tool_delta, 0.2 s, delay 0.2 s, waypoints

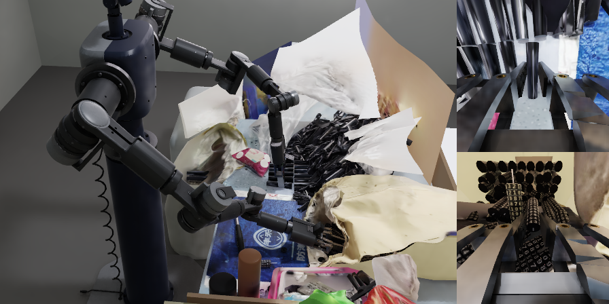R 381 1241 1270, 95 31 -11, -12 1 -99, 21. L 204 1254 1627, 14 99 -3, -21 0 -98, 19. Camera 1273, 0 56 83, 100 0 0

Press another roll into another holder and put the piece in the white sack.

R509503491500500500496 L502503482500500501497
